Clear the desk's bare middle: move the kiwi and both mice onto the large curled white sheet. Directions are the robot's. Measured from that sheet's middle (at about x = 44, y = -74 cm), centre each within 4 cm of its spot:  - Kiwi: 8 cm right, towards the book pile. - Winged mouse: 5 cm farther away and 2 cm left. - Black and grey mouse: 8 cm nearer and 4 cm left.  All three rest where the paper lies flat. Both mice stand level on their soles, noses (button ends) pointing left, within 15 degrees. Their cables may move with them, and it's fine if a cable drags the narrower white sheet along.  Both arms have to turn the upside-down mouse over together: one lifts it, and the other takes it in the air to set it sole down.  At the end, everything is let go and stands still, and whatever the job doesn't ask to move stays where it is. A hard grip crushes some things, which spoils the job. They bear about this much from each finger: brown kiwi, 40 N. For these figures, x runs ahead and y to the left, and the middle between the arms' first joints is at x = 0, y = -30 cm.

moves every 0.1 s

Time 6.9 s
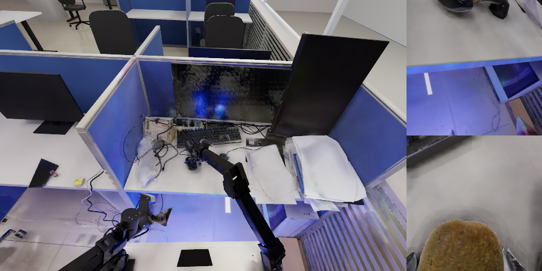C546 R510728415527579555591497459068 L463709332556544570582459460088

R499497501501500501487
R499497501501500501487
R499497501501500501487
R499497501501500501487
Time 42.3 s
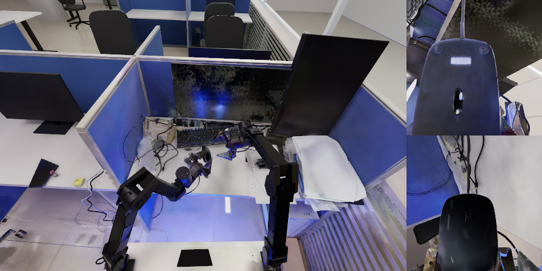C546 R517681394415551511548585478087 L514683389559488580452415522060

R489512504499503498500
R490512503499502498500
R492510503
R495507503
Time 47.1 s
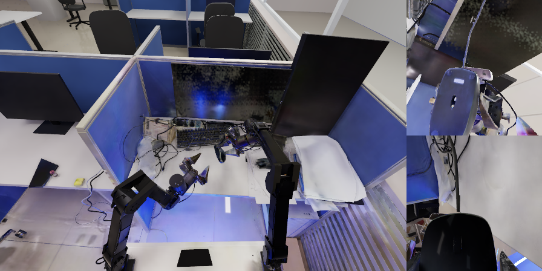C546 R527681392420560506560580498059 L509685380559488580452415523087

R536504488512484488490 L491500490
R532506488511483488490 L494500495
R530505488511483488490 L497499498
R529506488511483489490
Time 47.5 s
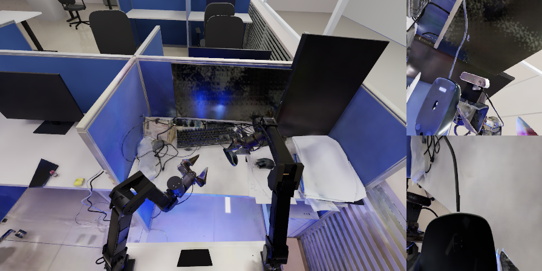C546 R541682389430571501569567526059 L507685378559487580452415522087

R529507488512484489490
R529507489512484488490
R529506490512484488490
R528504489512484488490
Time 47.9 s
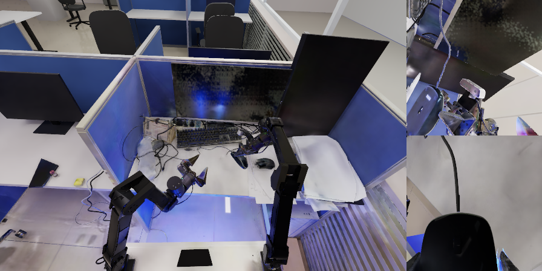C546 R551685386440580500570552549059 L507685378559487580452415522087

R528505489512484488490
R527505489512484488490
R527506491512484488490
R527507492512484488490
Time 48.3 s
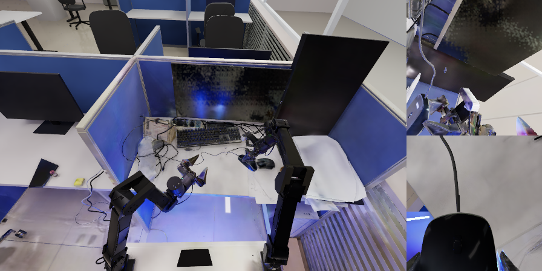C546 R561687383451587502564534569059 L507685378559487580452415522087

R528507492513484488490
R529508492513484488490
R529509492512483488490
R529512492511483488490
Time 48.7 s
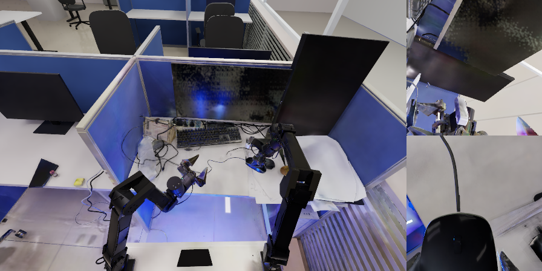C546 R571691381462592508552514584059 L507685378559487580452415522087

R529513492511483488490
R530515492511482488490
R530517492511482488490
R530522492508482489490
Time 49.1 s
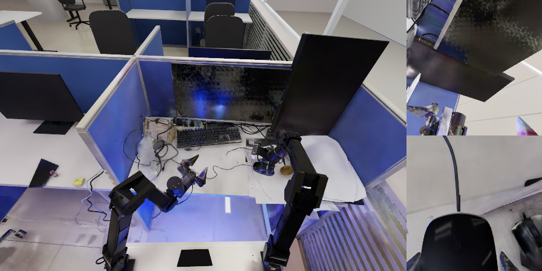C546 R579696378470595513536499593059 L507685378559487580452415522087

R530524492507482489490
R522518494504486492490
R519520495502488494490
R518527494499488495490
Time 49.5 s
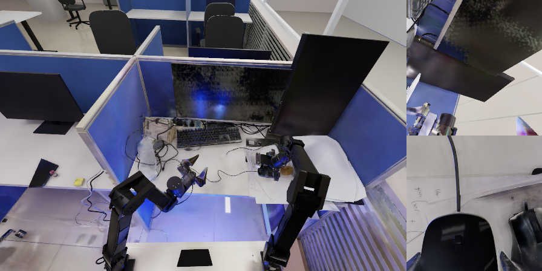C546 R588705376476596514515489598059 L507685378559487580452415522087

R520532492497488494490
R514521493498492495490
R509517495497495497490
R507518495495496498490
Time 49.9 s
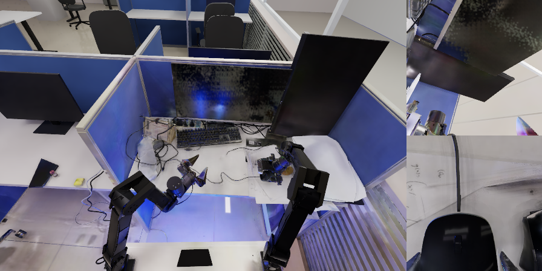C546 R592713375478597511506490599059 L507685378559487580452415522087

R508520494493496498490
R507515495494497498490
R506511495496498498490
R505510494496498499490
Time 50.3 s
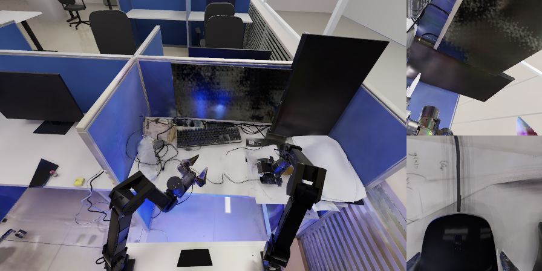C546 R594719374478598505502495600059 L507685378559487580452415522087

R504510494495499499490
R504510494495499499490
R504508495495499499490
R504508495495499499490
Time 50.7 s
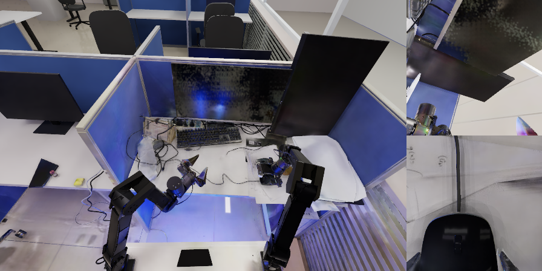C546 R594722374478598502501498600059 L507685378559487580452415522087

R503507494495499499490
R503504493496499499490
R503502493497500498490
R502502493497500498490
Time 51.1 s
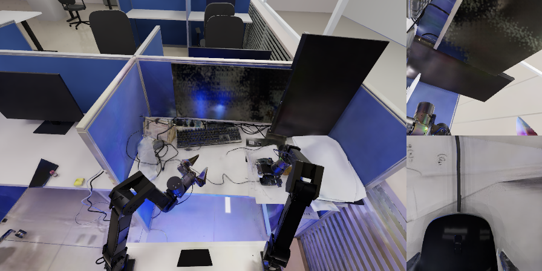C546 R595723375478598501500499600059 L507685378559487580452415522087

R502503493497500498490
R502502493497500499490
R503502494497500499490
R502502494497500499490
R502502493497500499490
R502502493497500499490
R502502494497500499490
R503502494497500499490
R502502493497500499490
R502502494497500499490
R502502494497500499490
R502502493497500499490
R502502493497500499490
R502502494497500499490
R502502494497500499490
R502502493497500499490
R502502493497500499490
R503502494497500499490
R503502494497500499490
R502502493497500499490
R502502493497500499490
R503502494497500499490
R502502494497500499522
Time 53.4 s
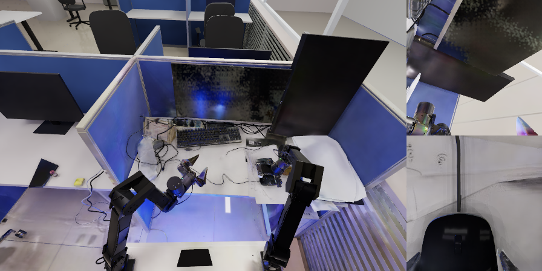C546 R595723374478598501500499600060 L507685378559487580452415522087

R502502493497500499522
R502502493497500499517
R502502494497500499500
R503502494497500499500
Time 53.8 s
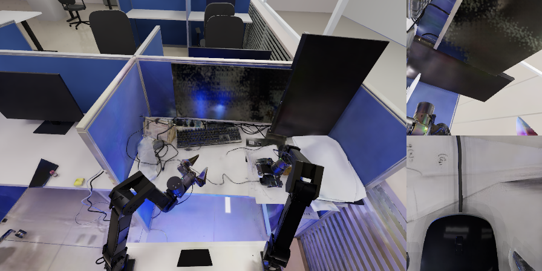C546 R595723374478598501500499600079 L507685378559487580452415522087

R503502494497500499500
R502502494497500499500
R502502494497500499500
R502502494497500499500
R505491494497500499500
R507480494497500498500
R511465495499500497500
R515453495501500495500
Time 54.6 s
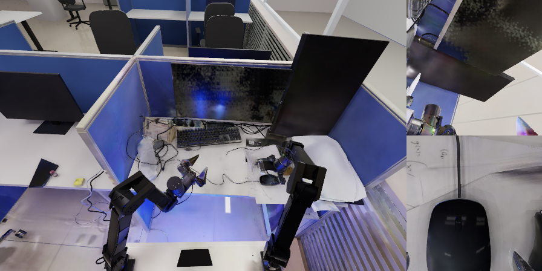C546 R597714375480598503501497600079 L507685378559487580452415522087

R518447497505500493500
R520448498507500491500
R518458499508499490500
R517467500508499490500
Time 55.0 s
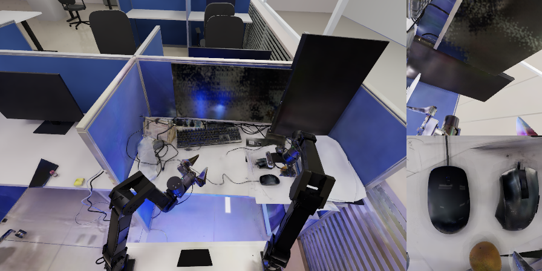C546 R603696377489598515499485599079 L507685378559487580452415522087

R514477500506500491500
R512484501505500493500
R508492499502500495500
R505497497500500497500
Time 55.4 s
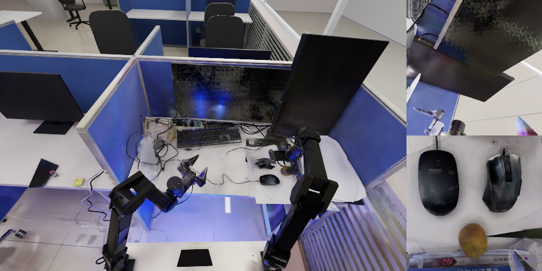C546 R606690378495597522498478598079 L507685378559487580452415522087

R503499496
R503500496
R503500496
R503500496
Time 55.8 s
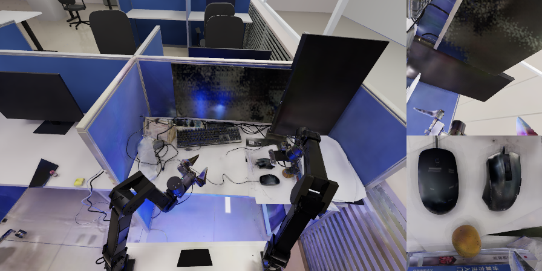C546 R606690378496597522497478598079 L507685378559487580452415522087

R502500497
R502500497
R502500497
R502500497
R502500497
R502500497
R501500497
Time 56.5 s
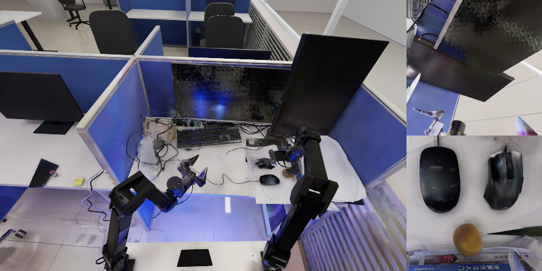C546 R607690378497598521498479598079 L507685378559487580452415522087

hold
hold
hold
hold
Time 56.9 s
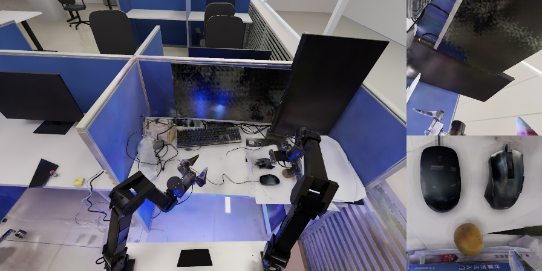C546 R607690378497598521498479598079 L507685378559487580452415522087

hold
hold
hold
hold
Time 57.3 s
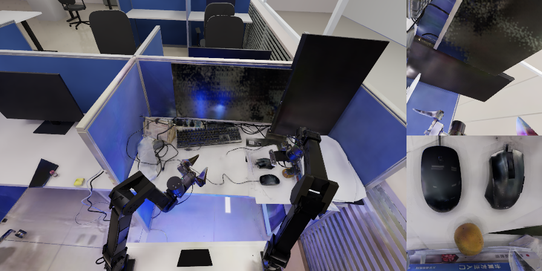C546 R607690378497598521498479598079 L507685378559487580452415522087

hold
hold
hold
hold
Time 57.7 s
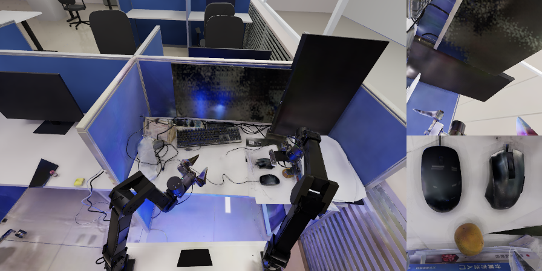C546 R607690377497598521498479598079 L507685378559487580452415522087

done
